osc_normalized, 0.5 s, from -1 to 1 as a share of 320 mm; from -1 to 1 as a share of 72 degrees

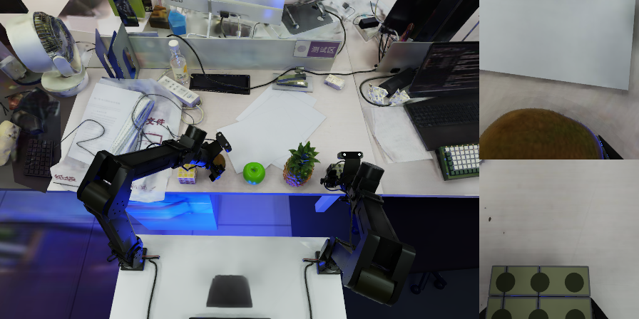R 290 -370 47, 70 -1 -72, 0 -100 2, 57. L 334 59 22, 27 -48 -83, -86 -51 2, 66. Camera -111 -12 911, 46 -1 -89, 1 -100 2

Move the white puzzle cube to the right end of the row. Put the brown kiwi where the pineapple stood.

[0.000, -0.003, 0.001, 0.000, 0.000, 0.000, 0.65, 0.000, 0.002, 0.000, -0.002, -0.002, 0.000, 0.42]
